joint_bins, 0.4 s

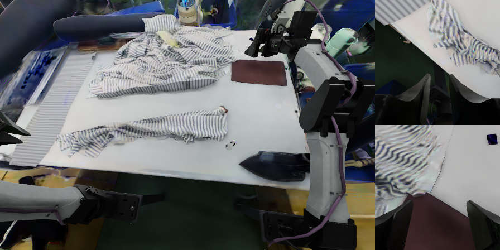R joints 1 161 146 -16 -31 -1, 689 -204 65, 72 53 -45, 46 -85 -25, 80. L joints 60 98 89 -72 7 9, 170 565 167, 19 8 -98, 77 -63 10, 27. Camera 72 2 566, 40 11 -91, 11 -99 -7

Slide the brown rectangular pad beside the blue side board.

130 137 132 130 133 129 234 128 127 128 127 128 128 83
